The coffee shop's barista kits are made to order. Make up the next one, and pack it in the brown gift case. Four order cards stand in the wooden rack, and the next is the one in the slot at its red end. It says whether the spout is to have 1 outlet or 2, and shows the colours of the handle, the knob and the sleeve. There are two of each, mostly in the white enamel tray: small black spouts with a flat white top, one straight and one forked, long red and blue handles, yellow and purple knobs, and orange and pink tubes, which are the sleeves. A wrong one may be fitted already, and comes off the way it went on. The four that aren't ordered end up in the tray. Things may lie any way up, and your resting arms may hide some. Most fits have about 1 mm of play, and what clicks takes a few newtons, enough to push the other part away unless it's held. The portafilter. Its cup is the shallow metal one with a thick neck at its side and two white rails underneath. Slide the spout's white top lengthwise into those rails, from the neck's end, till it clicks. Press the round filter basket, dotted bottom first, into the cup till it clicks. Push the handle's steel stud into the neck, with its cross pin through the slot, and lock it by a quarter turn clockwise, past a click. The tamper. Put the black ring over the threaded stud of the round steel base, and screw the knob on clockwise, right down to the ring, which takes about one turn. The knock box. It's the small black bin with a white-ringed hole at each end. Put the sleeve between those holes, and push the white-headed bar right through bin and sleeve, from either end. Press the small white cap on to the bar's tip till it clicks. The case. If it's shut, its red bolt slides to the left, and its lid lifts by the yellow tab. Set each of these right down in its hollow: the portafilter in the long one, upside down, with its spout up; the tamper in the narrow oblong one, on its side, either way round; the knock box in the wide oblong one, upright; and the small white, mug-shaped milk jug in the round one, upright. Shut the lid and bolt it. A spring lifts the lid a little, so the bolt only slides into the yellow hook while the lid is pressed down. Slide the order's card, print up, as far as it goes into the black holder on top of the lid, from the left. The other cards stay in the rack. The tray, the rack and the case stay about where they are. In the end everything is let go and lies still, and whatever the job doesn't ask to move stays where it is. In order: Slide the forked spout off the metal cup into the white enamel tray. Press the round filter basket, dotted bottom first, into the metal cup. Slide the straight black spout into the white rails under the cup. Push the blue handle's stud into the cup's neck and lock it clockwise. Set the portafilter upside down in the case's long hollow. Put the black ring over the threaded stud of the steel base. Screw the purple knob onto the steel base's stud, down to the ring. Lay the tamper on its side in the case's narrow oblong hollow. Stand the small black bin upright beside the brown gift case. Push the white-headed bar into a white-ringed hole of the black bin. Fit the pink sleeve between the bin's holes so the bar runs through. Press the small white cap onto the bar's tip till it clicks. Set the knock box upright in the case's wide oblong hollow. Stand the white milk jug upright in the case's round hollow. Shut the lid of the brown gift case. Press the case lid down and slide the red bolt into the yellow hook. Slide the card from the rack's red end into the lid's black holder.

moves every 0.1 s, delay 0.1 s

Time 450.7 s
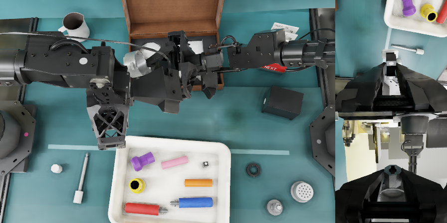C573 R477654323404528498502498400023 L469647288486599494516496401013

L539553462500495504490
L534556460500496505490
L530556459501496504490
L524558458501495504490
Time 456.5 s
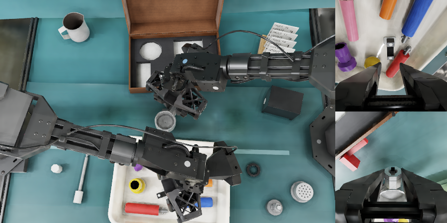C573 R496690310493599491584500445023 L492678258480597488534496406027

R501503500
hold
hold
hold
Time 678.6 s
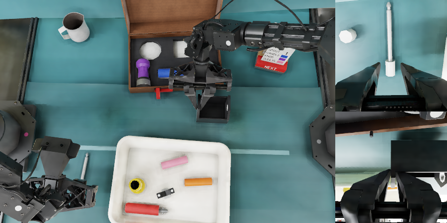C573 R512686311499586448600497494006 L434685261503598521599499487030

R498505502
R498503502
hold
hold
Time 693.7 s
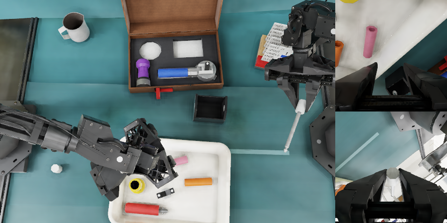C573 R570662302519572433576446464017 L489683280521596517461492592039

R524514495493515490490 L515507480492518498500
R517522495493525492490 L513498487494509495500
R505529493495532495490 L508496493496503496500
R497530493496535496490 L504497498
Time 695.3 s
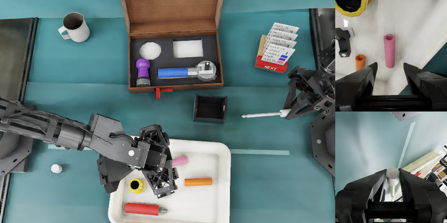C573 R567685307449570451503444417017 L492686275524597506475500597039

R501510499497508496490
R504507493495504497490 L501498499
R504506492494502497490
R505506492494502497490
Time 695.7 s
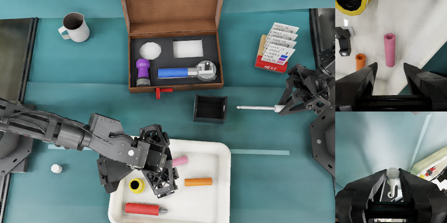C573 R566686308446572455498446416017 L492685275525597506475500597039

R505505492494501497490
R505504493495501497490
R503503495496501498490
R502502496
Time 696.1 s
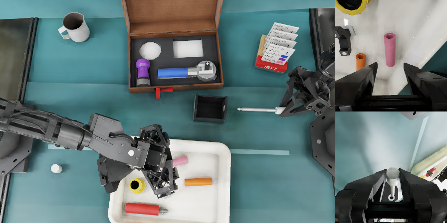C573 R567687307448571453496443418017 L492685275525597506475500597039

hold
hold
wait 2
L500513504501499503500
L501527508501498506500
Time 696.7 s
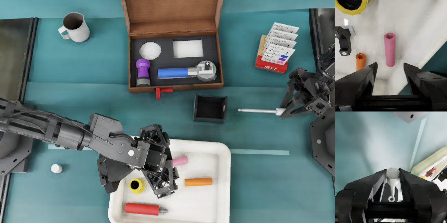C573 R567688307448571453495442419017 L493685275525597506475500597039

L503533506500498505500
L504533503498499503500
L506524500
L506517499499500499500
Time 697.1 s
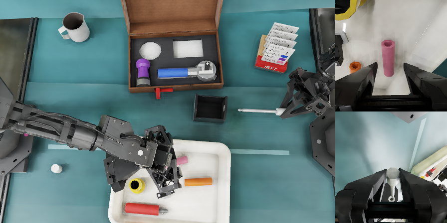C573 R567688307448571453495442419017 L495693276523597506474500597039

L504512500
L502509501
L500508501
L499508502
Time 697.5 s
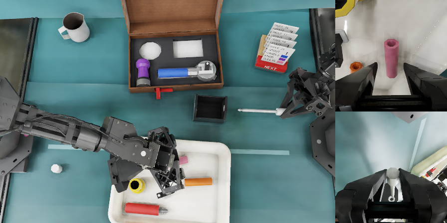C573 R567688307448571453495442419017 L496694276525597505475501597039

L499508502
L498508501
L498508502500500501462
L498506501500499501462
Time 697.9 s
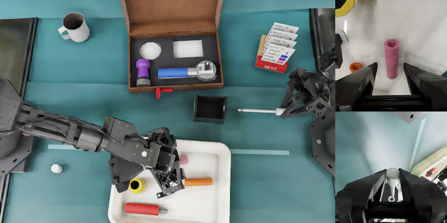C573 R567688307448571453495442419017 L496695276524597505475501597024

L499504502500499501477
L497505501500500501483
L498505501500500501483
L497505501500500501483
L497504501
L498503501
L498503501
L497504501
L497504501
L498503501
L498503501
L498503501
L498503501
L498503501
L498504501
L498503501
L498503501
L497504501
R497500498500497500490 L505484500499500497490
R494500496500495500490 L513464498498500492490
R493500498500498500490 L511452500498498493490
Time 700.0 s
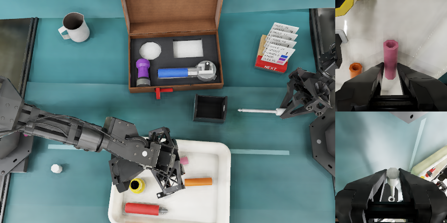C573 R566688306449570451496441419017 L497694276525597505474502597018

R492499504501502500490 L508443503498496495490
R494499506 L500455506497486499490
R496499505 L495467509494476502490
R497499503 L495477509492469501490
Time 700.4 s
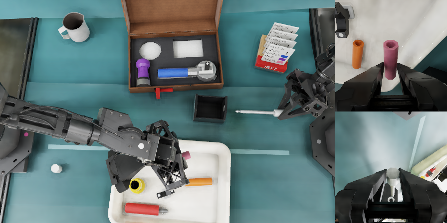C573 R565688306448571452494441419017 L496683278523597505459505591018

R497499503 L498479508491464498490
R497499502 L502478507490462496490
R498499502 L503479506490462495490
L504479506491462495490
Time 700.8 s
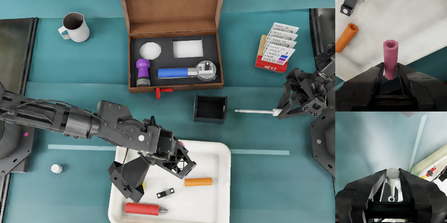C573 R565688306448571452495442419017 L495681281520598506422512561018

L504478506491462495490
L504478506491462495490
L504478507491461494490
L504478507491461494490
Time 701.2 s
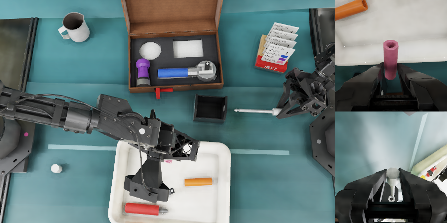C573 R564688306448571453495442419017 L494679284518598506402517514018

L504478506491462494490
L504479506491462494490
L505478506491462494490
L505478506492461494490
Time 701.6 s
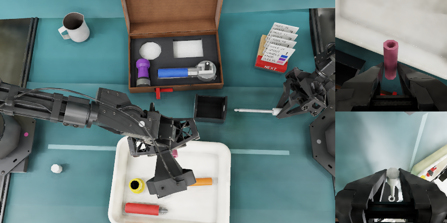C573 R564688307448571453495442419017 L494678287517598506409518463018

L505478507492461494490
L505477507492461494490
L506477508492462494490
L506477507492462494490
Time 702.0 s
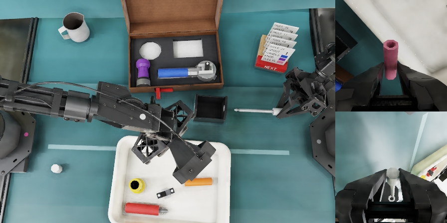C573 R564688307448571453495442419017 L494676290516599506439514422018

L507477507492461494490
L507478507492461494490
L507478508493462494490
L508479508493462494490
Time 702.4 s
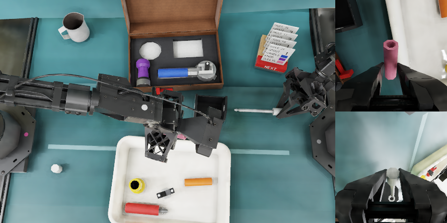C573 R564688307448571453495442419017 L494674293515599505486507401018

L508479508493462494490
L506482504493464495490
L503484500494467496490
L503486498496481497490
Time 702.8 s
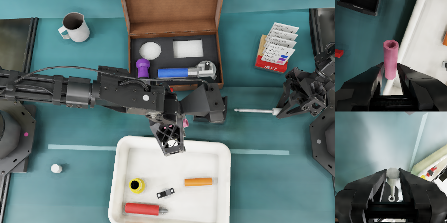C573 R564688307448571453495442419017 L494672295514599505534500406018

L504487498499493497490
L505487499500499497490
L504488499501500497490
L505488499501501496490
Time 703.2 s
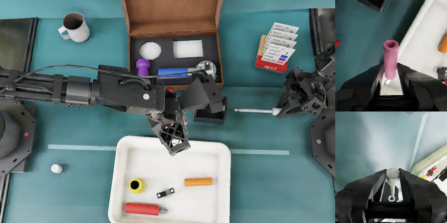C573 R564688307448571453495442419017 L494671295513599504540498408018

L504489499500501496490
L504489499500501497490
L503490499
L501493499
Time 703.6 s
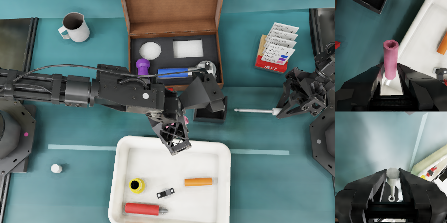C573 R564688307448571453495442419017 L495670295515599504540498408018

L501496499
L500498499
hold
hold
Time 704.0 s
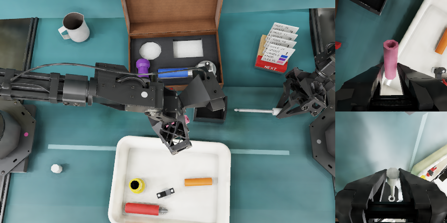C573 R564688307448571453495442419017 L495668295516599504540497408018

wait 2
L502499504500497499490
L505498508499494499490
L506496510497480498490
L506497512494467498490
L505499513492461499490
L506500513492460500490
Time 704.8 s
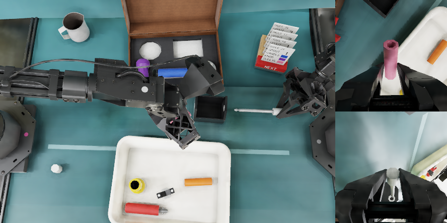C573 R564688307448571453495442419017 L497665297519598504567490427018

L506501513492460500490
L506504513492461501490
L505505513492460501490
L505505512492460501490
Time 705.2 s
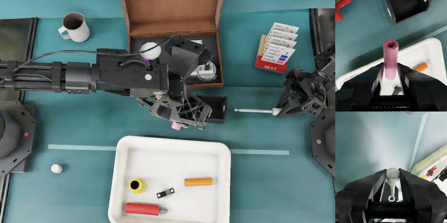C573 R564688307448571453495442419017 L499663300518598503594483470018

L505505513492460501490
L505504513492461502490
L505505513492460502490
L505506514493460502490
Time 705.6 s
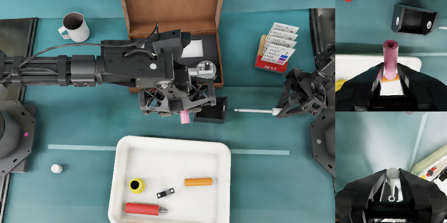C573 R564688307448571453495442419017 L501661303518598502596482521018

L505507513493460502490
L506507514493460502490
L507509514492460502490
L509509514492461502490
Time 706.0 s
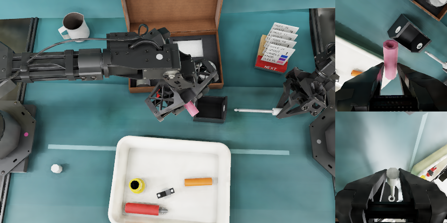C573 R564688307448571453495442419017 L504660307517599502573486566018

L512512514492460502490
L515514513493460502490
L529532509493463503490
L543549505493465503490
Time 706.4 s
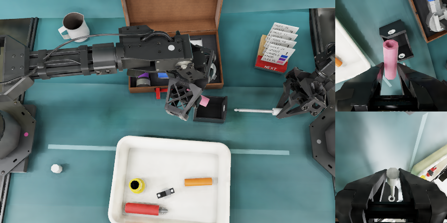C573 R564688307448571453495442419017 L511663310516599502533493594018

L532548502494473505490
L516538500495481507490
L506525499497490505490
L504520499499495502490
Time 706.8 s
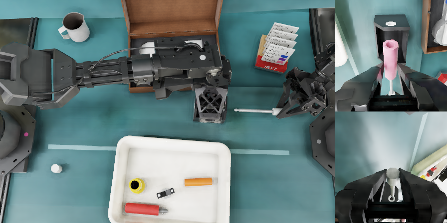C573 R564688307448571453495442419017 L520675311512599500507499600018

L504515500500498500490
L504512500500499499490
L501511500
L498511500
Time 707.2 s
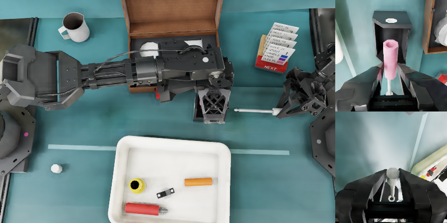C573 R564688307448571453495442419017 L522676311515599501506499600018

L497511499
L497511499
L497510500
L497506500
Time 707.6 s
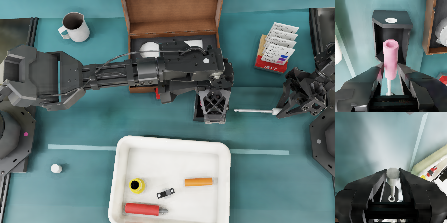C573 R564688307448571453495442419017 L522677311514599500506499600018

L498504500
L499503499
hold
hold
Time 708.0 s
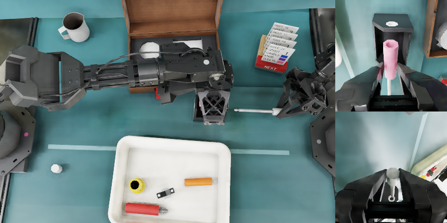C573 R564688307448571453495442419017 L521678311513599500505499600018

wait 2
L496500501
L491501501500500501490
L496500501500502500490
L503495501501503497490
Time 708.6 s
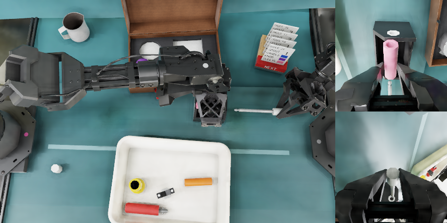C573 R564688307448571453495442419017 L519682311510599500505500600018

L507496501500503496490
L508497501501503496490
L505497500500502498490
L503496501
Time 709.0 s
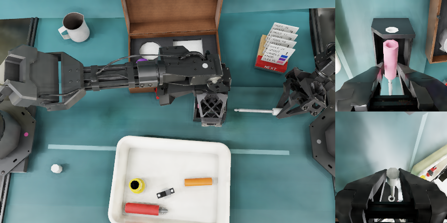C573 R564688307448571453495442419017 L521682311513599500508499600018

L493495500500501500490
L484493501499500501490
L487492501499500496490
L495493503499500491490
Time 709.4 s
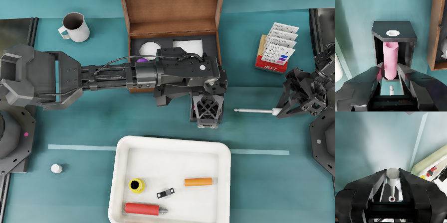C573 R564688307448571453495442419017 L517684310511599499508500600018

L510493504500501486490
L520495503500501484490
L515493502500501489490
L509489502500500493490
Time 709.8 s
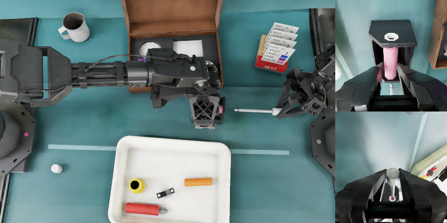C573 R564688307448571453495442419017 L521686310524597499508499600018

L503488502500500496490
L503487502500500497490
L503486503500500497490
L503486503500500497490
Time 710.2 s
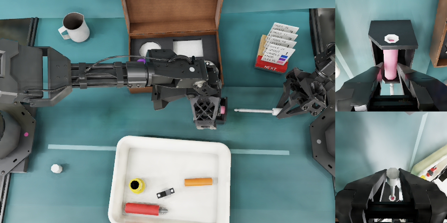C573 R564688307448571453495442419017 L521686310525597498508499600018

L503488503
L502492503
L501496501
L501498500
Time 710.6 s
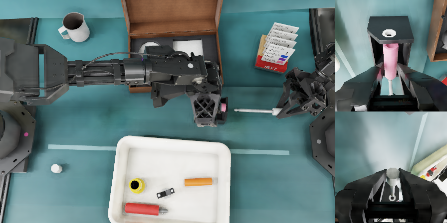C573 R564688307448571453495442419017 L521683311527596499508499600018

hold
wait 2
R499498497502498501490 L498504498500501501490
R498496493504496501490 L496509497500501502490
R497499497505498501490 L497513497500500501490
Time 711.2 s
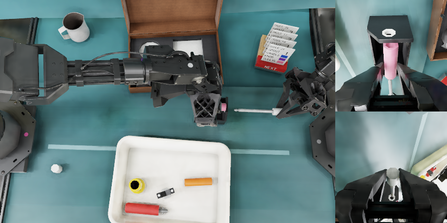C573 R564687306448572453497444417017 L521683311527596499509499600018

R498504503505501500490 L498515498501498500490
R500504504503502499490 L500513498
R500503502 L501509498501499500490
R500500496502499500490 L500509497
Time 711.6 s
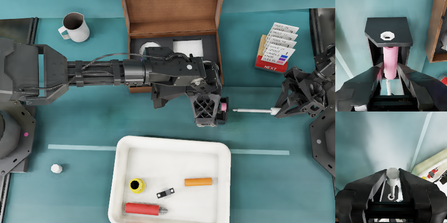C573 R563687307448574456496447415017 L522684312529596500507498600018

R499498493503498501490 L499509497
R498500497503501500490 L497509496
R499503502502504498490 L497510496
R500504503501504498490 L497509496
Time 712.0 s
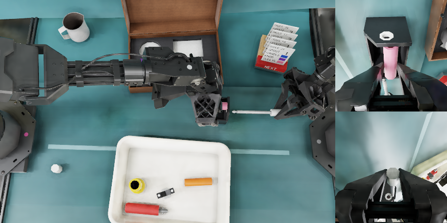C573 R563687306448575459496450413017 L522684312530595501507497600018

R500502501 L497509496
L497509497
L498508497
R501501499 L499506497
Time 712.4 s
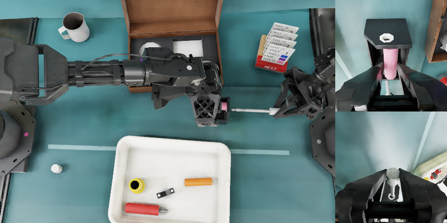C573 R562687307448576460495451413017 L522685312529596501506497600018

R501502499 L498506497
L499503498
L500502499
hold
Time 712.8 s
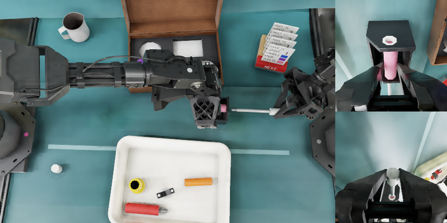C573 R562688307448576460494451413017 L522686311528596500507498600018

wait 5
R499500499
R497500498499498500490
R495500499
R493500500
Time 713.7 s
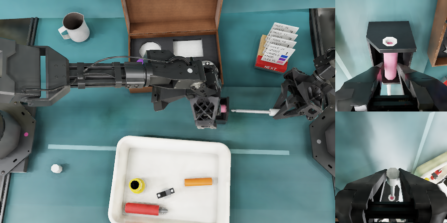C573 R562688306449575459495450414017 L521687311528596500507498600018

R491499503
R491498505
R492498506502501501490
R494498507502502501490
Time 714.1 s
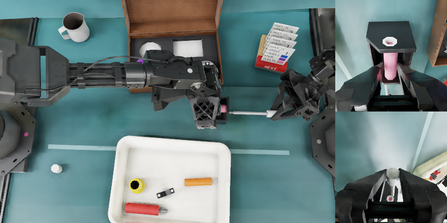C573 R560688306449575459495449414017 L522687311528596500507498600018

R495498506
R496498505
R497498505
R497498505
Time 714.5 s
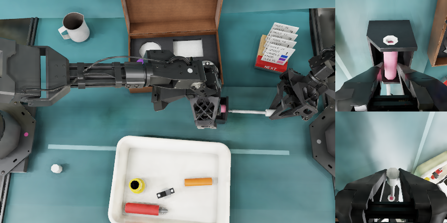C573 R560688306448575460494450414017 L521687311528596500507498600018

R497498505
R497498504
R498498503
R498498502
R498498502
